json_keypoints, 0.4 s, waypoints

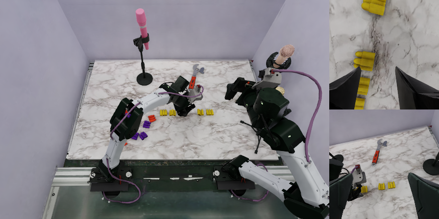R 242 -251 403, 99 -4 -15, -7 -98 -18, 87. L 332 -77 70, 8 -59 -80, -97 -22 6, 51. Camera -174 46 947, 51 -1 -86, -1 -100 0
{"right": {"points": [123.9, -245.6, 421.4, 246.1, -198.1, 412.8, 238.7, -303.1, 393.5]}, "left": {"points": [322.1, -6.4, 166.0, 297.4, -85.2, 71.8, 366.9, -69.5, 67.5]}}

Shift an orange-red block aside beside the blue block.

{"right": {"points": [123.8, -245.7, 421.5, 246.1, -198.3, 413.0, 238.6, -303.2, 393.7]}, "left": {"points": [265.4, 115.9, 190.1, 283.0, 42.6, 90.1, 336.5, 90.4, 90.2]}}
